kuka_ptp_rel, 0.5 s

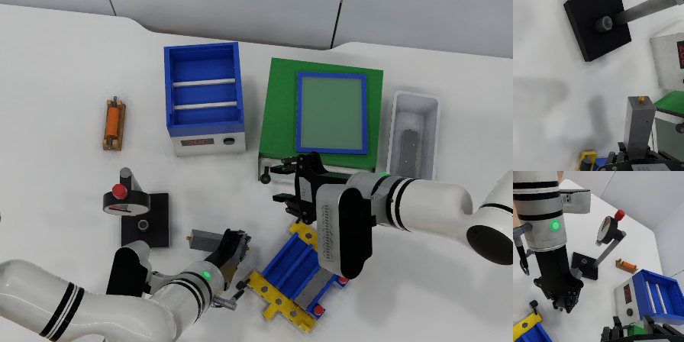R joints 49 75 -138 -96 82 34 -59, 371 -2 208, 25 66 -71, 85 20 48, 31. L joints -52 -97 176 107 -2 -66 -200, 306 51 71, 52 -26 -81, 80 -17 57, 22. Camera 115 3 1025, 31 4 -95, 12 -99 0

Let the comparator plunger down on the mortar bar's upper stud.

R: PTP_REL {A1 -23.20, A2 33.45, A3 5.74, A4 -7.17, A5 -47.18, A6 0.26, A7 41.75}
R: GRIP(31.4)
L: PTP_REL {A1 38.23, A2 3.90, A3 0.56, A4 -3.09, A5 41.90, A6 2.70, A7 52.81}
L: GRIP(0.0)
